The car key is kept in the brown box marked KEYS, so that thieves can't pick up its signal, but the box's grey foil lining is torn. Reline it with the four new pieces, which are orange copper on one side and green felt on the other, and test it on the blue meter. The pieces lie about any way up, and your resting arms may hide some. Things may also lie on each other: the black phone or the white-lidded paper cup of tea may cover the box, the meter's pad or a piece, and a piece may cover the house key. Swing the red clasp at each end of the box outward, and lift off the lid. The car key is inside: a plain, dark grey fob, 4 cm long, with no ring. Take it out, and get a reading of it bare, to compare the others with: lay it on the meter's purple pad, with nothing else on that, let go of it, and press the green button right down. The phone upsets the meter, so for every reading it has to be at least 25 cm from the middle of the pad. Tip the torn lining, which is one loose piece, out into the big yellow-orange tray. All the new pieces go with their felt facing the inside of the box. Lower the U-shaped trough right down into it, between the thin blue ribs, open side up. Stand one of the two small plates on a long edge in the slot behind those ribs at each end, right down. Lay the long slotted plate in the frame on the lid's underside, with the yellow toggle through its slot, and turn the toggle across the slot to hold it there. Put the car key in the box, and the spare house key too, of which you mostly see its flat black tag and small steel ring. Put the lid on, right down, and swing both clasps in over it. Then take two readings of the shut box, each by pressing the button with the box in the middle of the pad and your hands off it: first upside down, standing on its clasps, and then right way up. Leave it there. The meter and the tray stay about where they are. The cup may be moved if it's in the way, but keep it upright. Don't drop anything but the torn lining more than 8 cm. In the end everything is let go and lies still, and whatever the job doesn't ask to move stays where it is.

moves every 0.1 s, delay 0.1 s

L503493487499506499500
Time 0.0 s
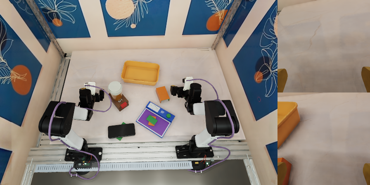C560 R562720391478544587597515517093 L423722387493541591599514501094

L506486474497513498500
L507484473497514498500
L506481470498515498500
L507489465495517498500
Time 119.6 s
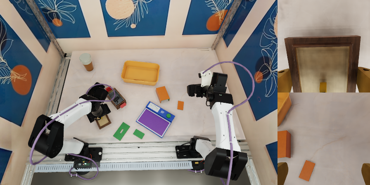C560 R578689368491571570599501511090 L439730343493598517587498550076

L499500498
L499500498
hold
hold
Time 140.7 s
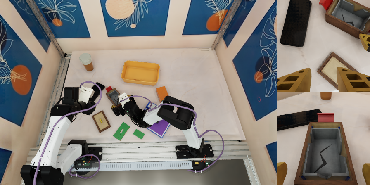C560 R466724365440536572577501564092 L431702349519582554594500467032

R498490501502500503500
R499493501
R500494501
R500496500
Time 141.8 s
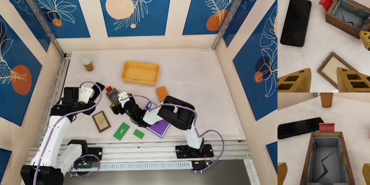C560 R465720365438531572577503564092 L431702349519582554594500467032

hold
R500502500
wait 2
R500502500
R501502500
R501509501499500498500
R501517502498500497500
R501524503497500496500
R501531503497500494500
R501539501496500492500
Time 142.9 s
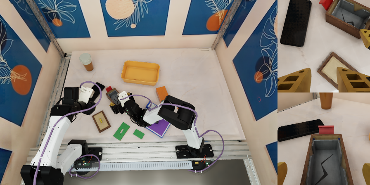C560 R465719367438530573577503564092 L431702349519582554594500467032

R501546500495500491500
R502540499496500492500
R503533498496500493500
R503526498497500494500
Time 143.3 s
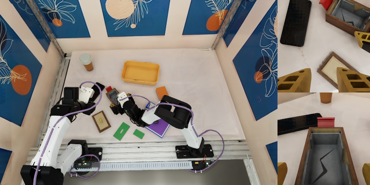C560 R465725367440534572577502564092 L431702349519582554594500467032

R503525498497500495500
R503525498497500495492
R504525498497500495492
R504522498497500495484
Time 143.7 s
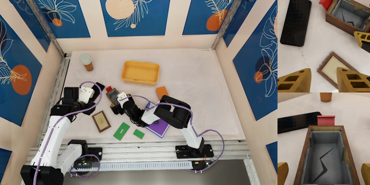C560 R465727367440536572577501564085 L431702349519582554594500467032

R503514499498500497484
R502507499499500498484
R501505499499499499484
R501505499499500499492
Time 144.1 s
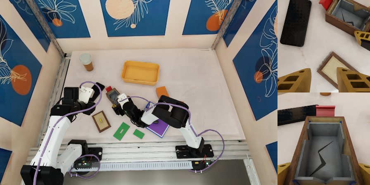C560 R465729367441537572577500564072 L431702349519582554594500467032

R501505499499500499492
R503491498498499497492
R505478497497499495490
R494462499502490495490
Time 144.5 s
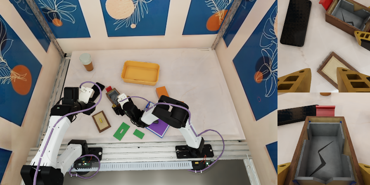C560 R465729367441538571577500564072 L431702349519582554594500467032

R483447502508481496490
R473430520516474501490
R466412534523469506490
R470397548530469510490
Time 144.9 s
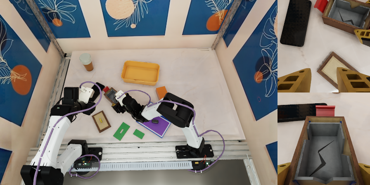C560 R462724372432543559563492577072 L431702349519582554594500467032

R475391554535470513490
R487396553543470512490
R495406550548470511490
R508421547552471508490
